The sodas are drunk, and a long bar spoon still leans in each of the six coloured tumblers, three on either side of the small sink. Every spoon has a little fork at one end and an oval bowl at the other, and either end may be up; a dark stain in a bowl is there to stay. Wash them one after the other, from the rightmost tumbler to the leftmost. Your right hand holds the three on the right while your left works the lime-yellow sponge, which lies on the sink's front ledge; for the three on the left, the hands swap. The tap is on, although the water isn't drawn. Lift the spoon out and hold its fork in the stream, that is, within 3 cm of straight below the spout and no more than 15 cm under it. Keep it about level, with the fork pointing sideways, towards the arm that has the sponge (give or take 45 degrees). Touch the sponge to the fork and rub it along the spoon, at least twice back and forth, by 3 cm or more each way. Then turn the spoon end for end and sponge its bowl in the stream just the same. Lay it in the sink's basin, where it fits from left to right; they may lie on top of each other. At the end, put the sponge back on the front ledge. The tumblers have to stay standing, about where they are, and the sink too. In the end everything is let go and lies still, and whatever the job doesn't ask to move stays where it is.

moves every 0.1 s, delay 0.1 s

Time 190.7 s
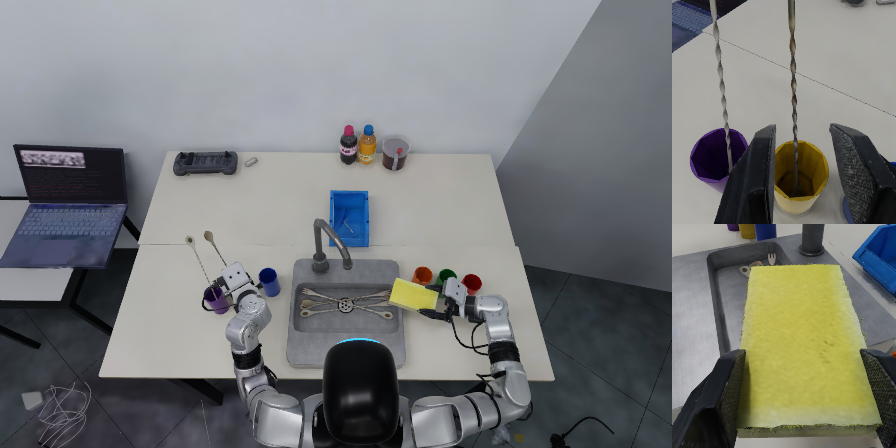C557 R554737346410533526529502596058e587715288 L429736366441545567576501565031e454737295

hold
L503500500
L503500500
L503500501
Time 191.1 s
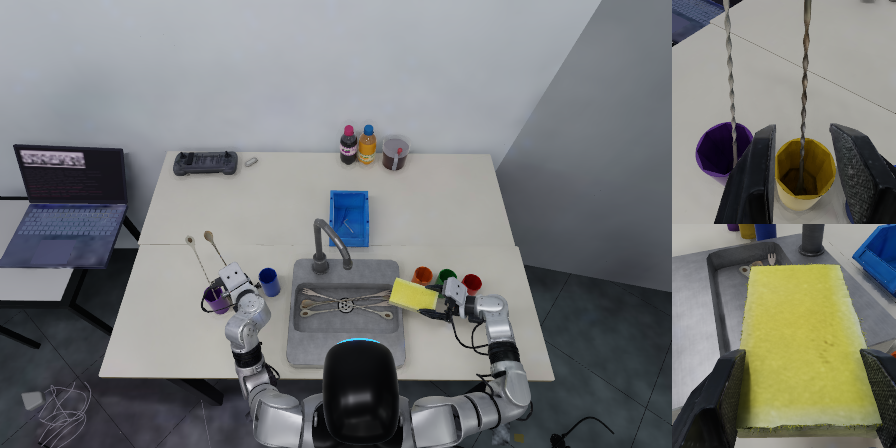C557 R554737346410533526529502596058e587715288 L429736365441546566575501566031e454737296

L503499501
L502500500
hold
hold
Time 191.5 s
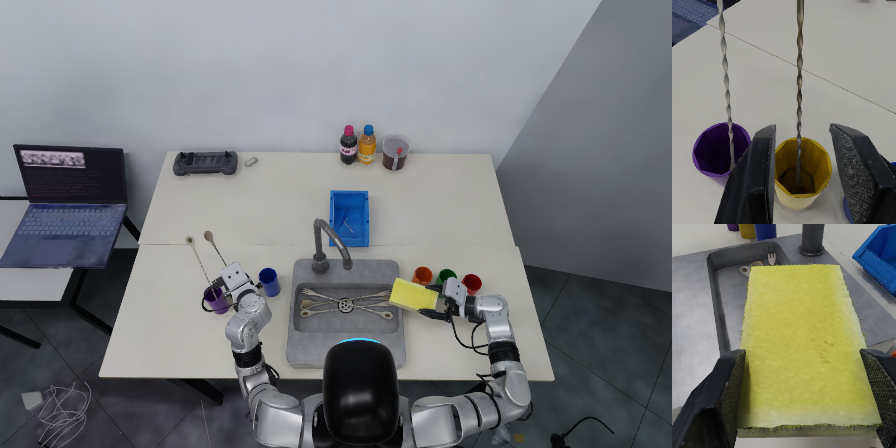C557 R554737346410533526529502596058e587715288 L430736365441546567576502565031e454737296

hold
hold
L496503505500501500500
L492506510500502500500
L487511516
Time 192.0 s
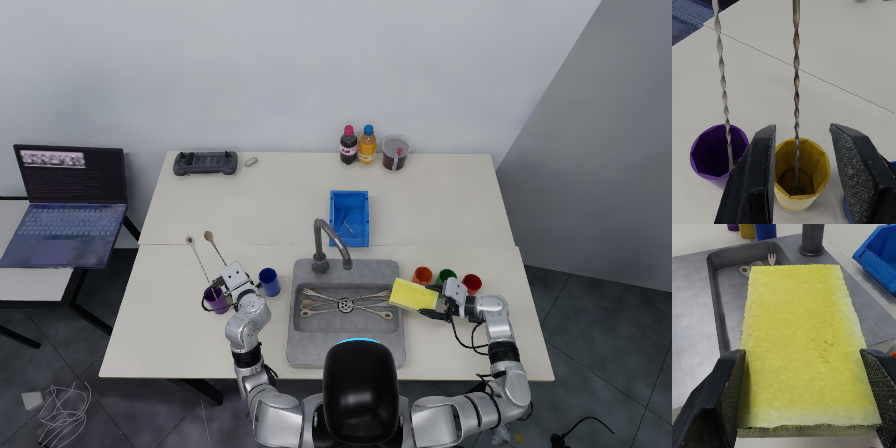C557 R554737346410533526529502596058e587715288 L429737367443546568577502563031e453736296

L484514520
L486512518
L489508515
L493503509
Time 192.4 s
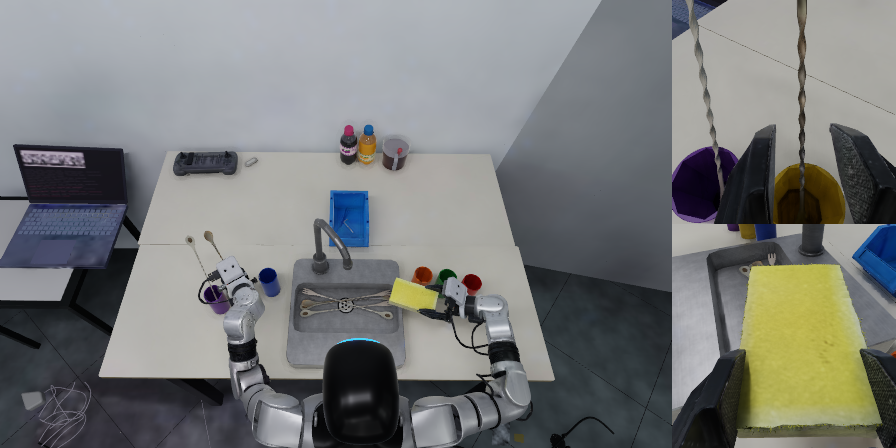C557 R554737346410533526529502596058e587715288 L425742373444547568578502563031e451734296

L494500506
L496498503501500501468
L497497502502500501468
L497497501502499501483
